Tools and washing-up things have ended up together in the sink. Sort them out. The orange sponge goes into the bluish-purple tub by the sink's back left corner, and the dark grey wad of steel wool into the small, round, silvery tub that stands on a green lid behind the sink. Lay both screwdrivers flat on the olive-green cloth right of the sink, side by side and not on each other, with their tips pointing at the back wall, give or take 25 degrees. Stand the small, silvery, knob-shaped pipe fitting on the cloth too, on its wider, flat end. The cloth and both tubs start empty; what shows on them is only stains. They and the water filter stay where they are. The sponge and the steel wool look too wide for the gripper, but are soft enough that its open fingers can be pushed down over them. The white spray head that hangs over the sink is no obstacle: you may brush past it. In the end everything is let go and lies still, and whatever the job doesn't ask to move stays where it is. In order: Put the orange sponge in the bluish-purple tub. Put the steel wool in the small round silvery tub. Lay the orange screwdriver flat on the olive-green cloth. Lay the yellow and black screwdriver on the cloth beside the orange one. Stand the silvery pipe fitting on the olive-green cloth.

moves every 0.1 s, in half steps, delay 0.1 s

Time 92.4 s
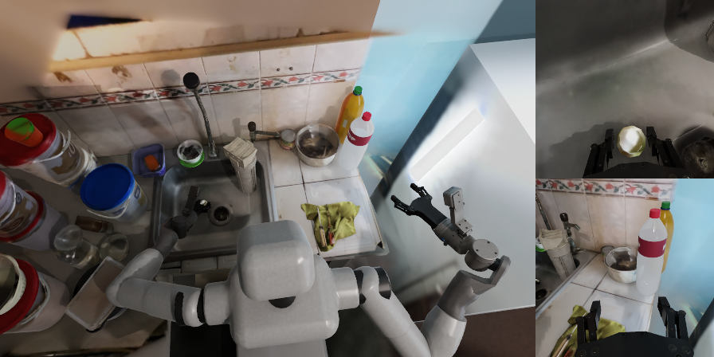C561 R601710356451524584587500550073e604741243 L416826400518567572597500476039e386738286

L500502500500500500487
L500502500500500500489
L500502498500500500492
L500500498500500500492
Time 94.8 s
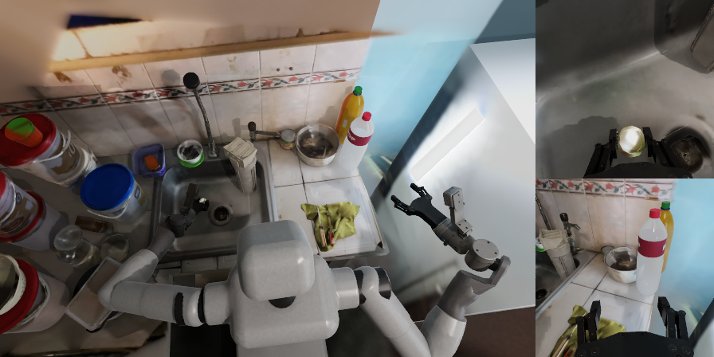C561 R601710356451524584587500550073e604741243 L422815398523566572596498472033e384734284

L697412497506534479490e524536514
L694378478512536480490e529540511
L713336453515546480490e539552511
L666364465514534480490e531540509
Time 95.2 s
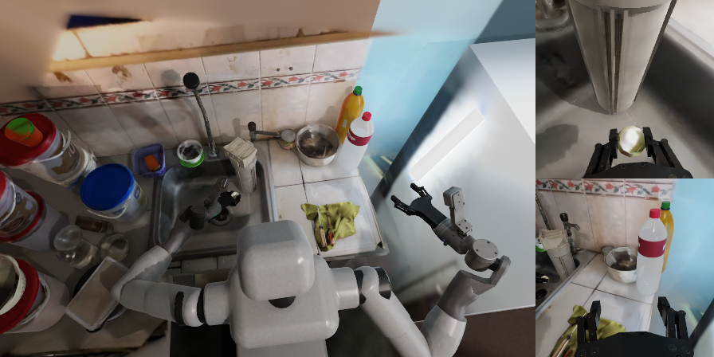C561 R601710356451524584587500550073e604741243 L466793395552557564582487445033e388742286

L599392466512522488490e524530504
L571418463509518493490e520524499
L553440476509512493490e514516500
L509490493
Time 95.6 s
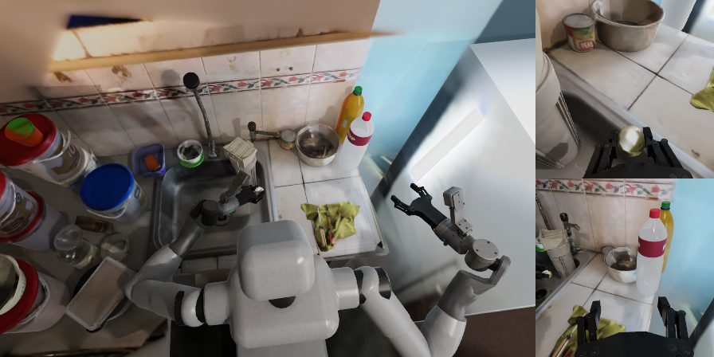C561 R601710356451524584587500550073e604741243 L487771389566547558571486431033e394748288

hold
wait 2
L514502500498502498490e505504507
L550500504495506493490e521512530
L602498509494514487490e544518562
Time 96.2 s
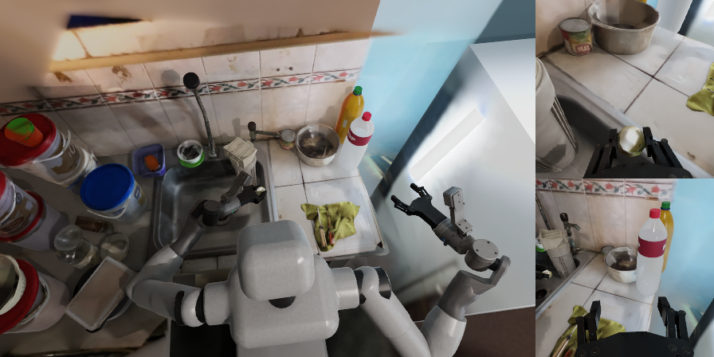C561 R601710356451524584587500550073e604741243 L490771388568546557570485430033e396749290

L655494506492522487490e568516593
L696490492494530489490e588504618
L722484472496538497490e606484631
L727490451501542508490e619462636
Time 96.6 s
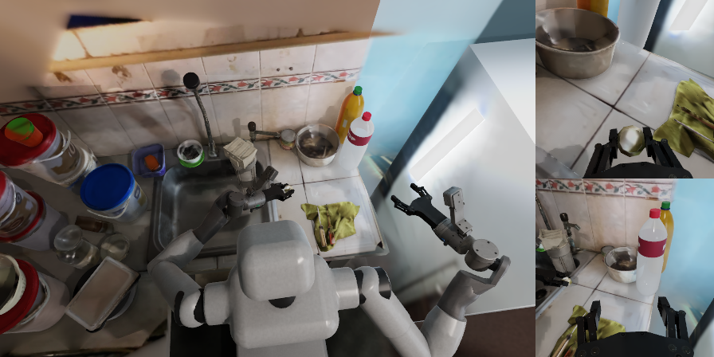C561 R601710356451524584587500550073e604741243 L523769388580542543555476420033e410751308

L715496437507544517490e627438627
L688512430512540526490e628420609
L646524439517534531490e620412585
L605528453521528532490e602416560
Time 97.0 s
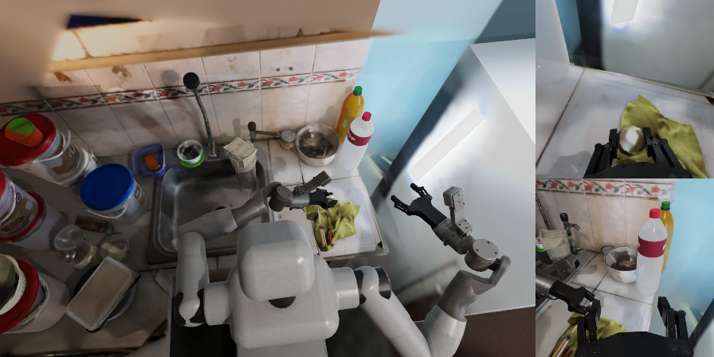C561 R601710356451524584587500550073e604741243 L564769375583551521533485407033e434740331

L567528473520520526490e579430538
L537520486513510516490e547454520
L511512498507504509490e519480507
L500504502
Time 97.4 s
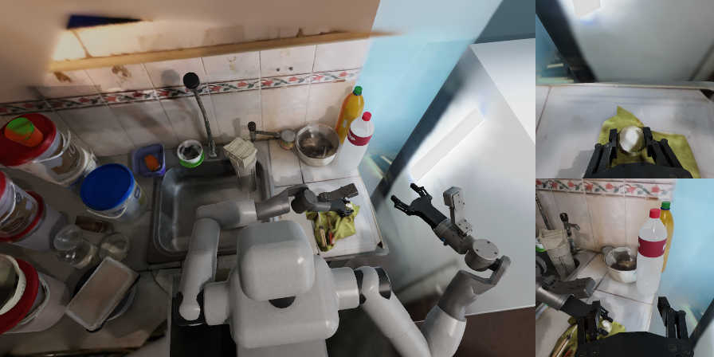C561 R601710356451524584587500550073e604741243 L577774369577561518523499403033e448728338

L497502504
hold
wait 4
L502512500
L504524501
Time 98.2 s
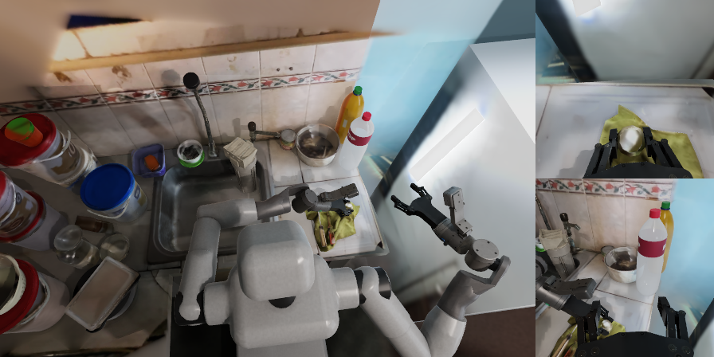C561 R601710356451524584587500550073e604741243 L577774369577562518522500403033e448727339

L502534500
L500524498
L500524498
L504526501
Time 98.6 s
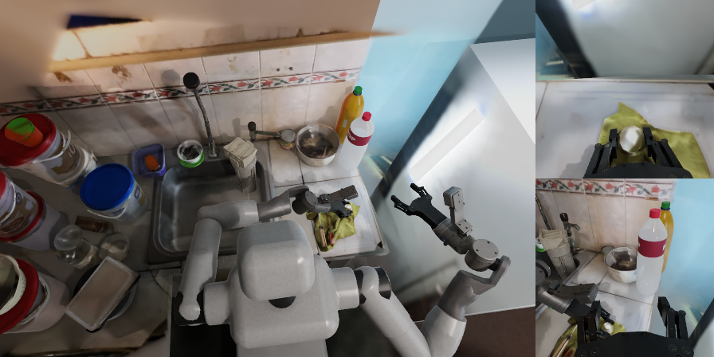C561 R601710356451524584587500550073e604741243 L577779370577562518522501403033e449729338

L502526498
L500522498
L500524498
L498518498498500500518
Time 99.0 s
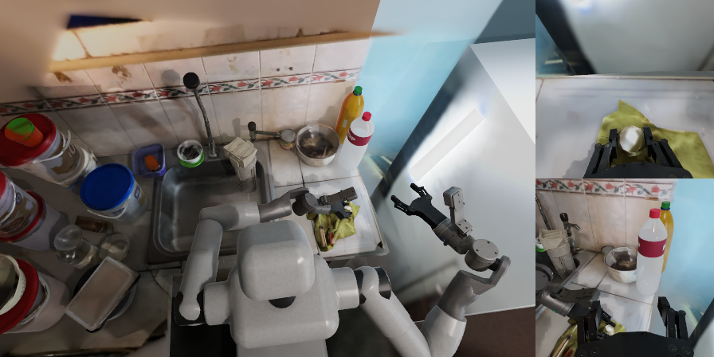C561 R601710356451524584587500550073e604741243 L577783370577562518522501403033e450730338

L498508498498500500518
L500502498500500500514
hold
hold
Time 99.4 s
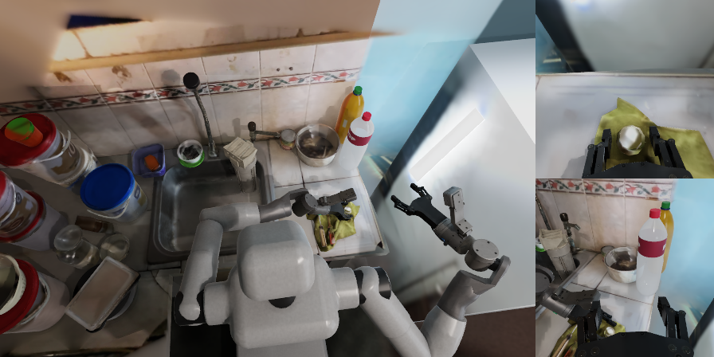C561 R601710356451524584587500550073e604741243 L577784370577562517522500402050e450731337

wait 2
L496490499
L492478499
L490468498
L494476501
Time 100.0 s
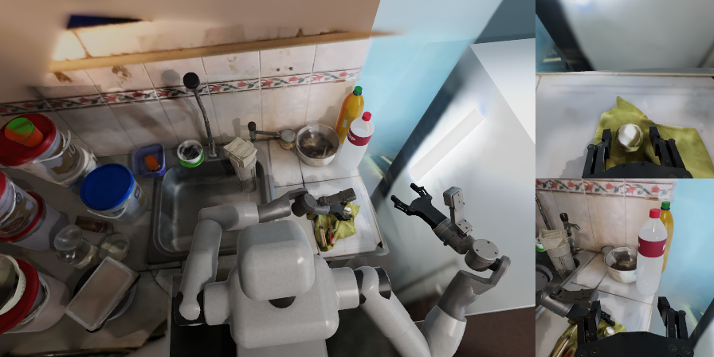C561 R601710356451524584587500550073e604741243 L576782369576562517522500402050e449730337

L494476501
L492472499
L492466501
L496478501
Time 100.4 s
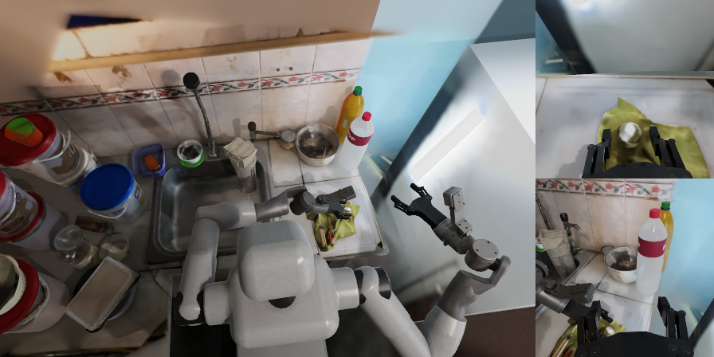C561 R601710356451524584587500550073e604741243 L575778369576562517522500402050e447729338

L494478501
L490472498
L490466500
L494476501
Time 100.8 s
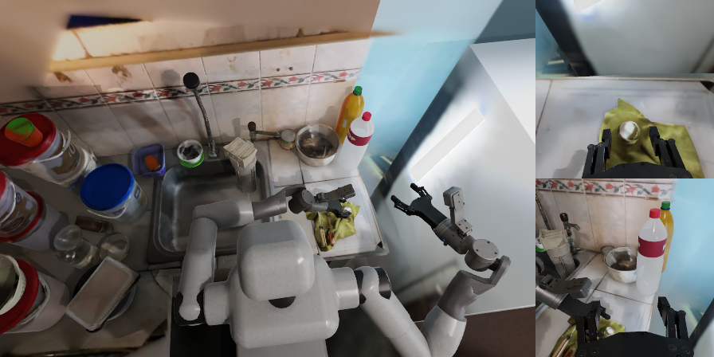C561 R601710356451524584587500550073e604741243 L573774368576562517522500402050e445727339

L494476499500500498523
L492472499500500498523
L492468501500498500515
L494478501
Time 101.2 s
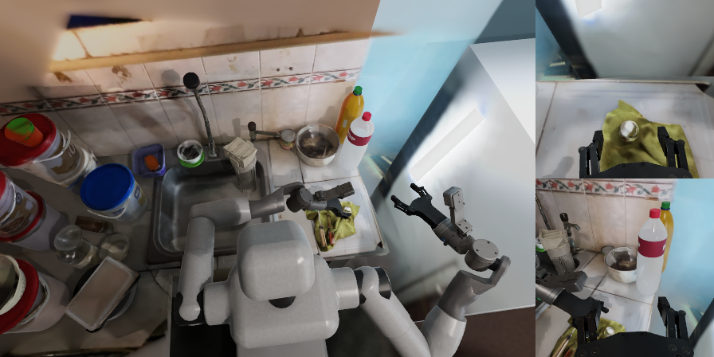C561 R601710356451524584587500550073e604741243 L572769368577562518522500403071e443726339

L498486500
L500494502
L500496500
hold
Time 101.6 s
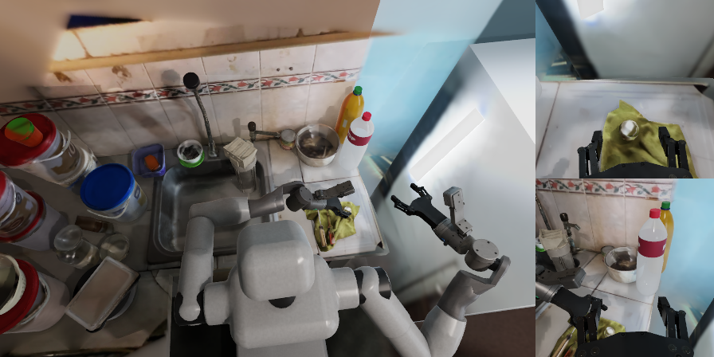C561 R601710356451524584587500550073e604741243 L571767368576562518523500403072e443725339

hold
hold
hold
hold
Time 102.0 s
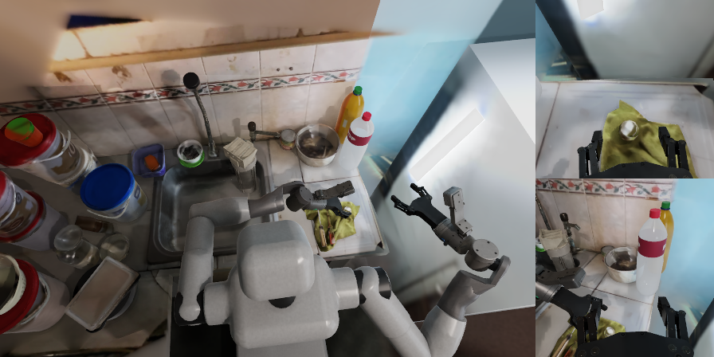C561 R601710356451524584587500550073e604741243 L571767368577562518523500403072e443725339

hold
hold
hold
hold
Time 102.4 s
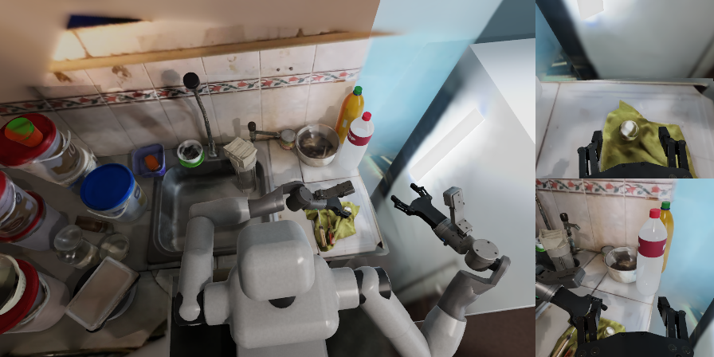C561 R601710356451524584587500550073e604741243 L571767368577562518523500403072e443725339

hold
hold
hold
hold
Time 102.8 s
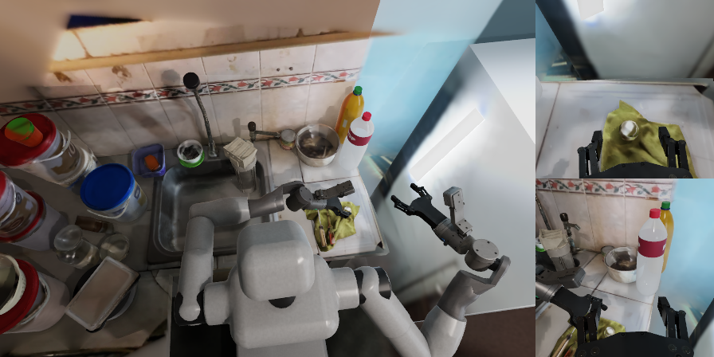C561 R601710356451524584587500550073e604741243 L571767368577562518523500403072e443725339

done
